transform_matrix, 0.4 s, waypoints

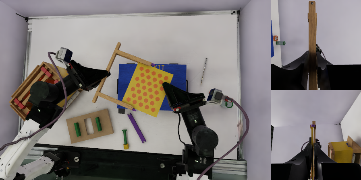R 370 -222 336, 93 37 -4, -6 4 -100, 3. L 410 -12 342, 61 -79 -7, 6 -4 100, 14. Camera 327 -194 896, 5 13 -99, 4 -99 -13
right matrix: 0.365 -0.061 0.929 0.370 -0.929 0.040 0.367 -0.222 -0.059 -0.997 -0.043 0.336; gripper: 0.003
left matrix: 0.791 0.064 0.608 0.410 0.611 -0.036 -0.791 -0.012 -0.029 0.997 -0.068 0.342; gripper: 0.014

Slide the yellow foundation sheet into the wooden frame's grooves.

right matrix: 0.367 -0.054 0.928 0.383 -0.928 0.042 0.370 -0.195 -0.059 -0.998 -0.035 0.336; gripper: 0.000
left matrix: 0.790 0.064 0.610 0.410 0.612 -0.036 -0.790 -0.012 -0.029 0.997 -0.068 0.342; gripper: 0.000
